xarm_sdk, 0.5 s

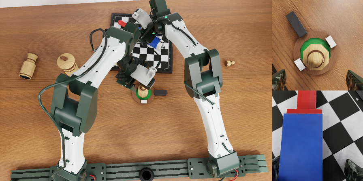R 577 -13 29, 36 46 -81, 79 -62 0, 73. L 315 12 99, -26 -33 -91, -79 61 1, 71. Camera 8 26 895, 33 0 -94, -5 -100 -1
right.set_servo_cartesian([576.9, -13.3, 29.3, 180.0, -36.2, 52.0])
right.set_gripper_position(663)
left.set_servo_cartesian([315.1, 12.2, 98.9, 179.6, -24.8, -127.5])
left.set_gripper_position(646)

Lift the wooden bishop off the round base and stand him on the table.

right.set_servo_cartesian([574.2, -9.2, 31.4, 179.7, -35.8, 52.6])
right.set_gripper_position(673)
left.set_servo_cartesian([308.7, 2.3, 68.7, 179.3, -24.8, -127.1])
